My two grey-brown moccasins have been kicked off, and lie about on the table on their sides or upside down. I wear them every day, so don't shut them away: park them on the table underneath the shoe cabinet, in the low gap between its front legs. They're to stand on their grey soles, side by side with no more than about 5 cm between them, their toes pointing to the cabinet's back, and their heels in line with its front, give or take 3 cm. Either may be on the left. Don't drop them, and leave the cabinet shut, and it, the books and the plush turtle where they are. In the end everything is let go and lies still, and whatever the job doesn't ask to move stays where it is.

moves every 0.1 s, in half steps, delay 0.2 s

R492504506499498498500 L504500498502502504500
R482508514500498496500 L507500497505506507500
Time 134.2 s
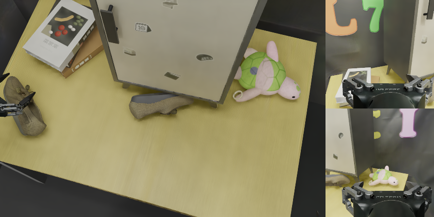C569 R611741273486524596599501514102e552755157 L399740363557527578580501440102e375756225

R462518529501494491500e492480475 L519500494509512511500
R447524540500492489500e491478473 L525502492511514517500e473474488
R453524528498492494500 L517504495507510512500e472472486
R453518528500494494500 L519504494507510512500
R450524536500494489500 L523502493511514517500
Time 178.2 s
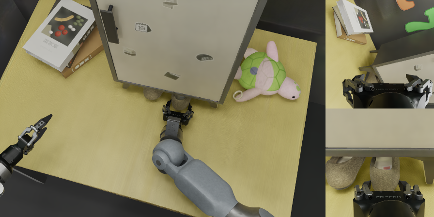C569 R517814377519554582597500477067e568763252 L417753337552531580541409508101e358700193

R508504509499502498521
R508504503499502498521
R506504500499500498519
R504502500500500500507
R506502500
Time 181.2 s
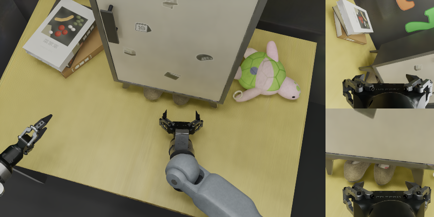C569 R516797362506554584600499494100e584758243 L417753337552531580541409508101e358700193

hold
hold
hold
hold
hold
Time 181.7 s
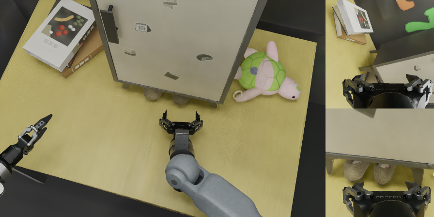C569 R516797361506554584600499494100e585758243 L417753337552531580541409508101e358700193

hold
hold
hold
hold
hold
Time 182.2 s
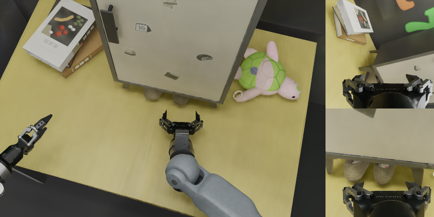C569 R516797361506554584600499494100e585758243 L417753337552531580541409508101e358700193

done
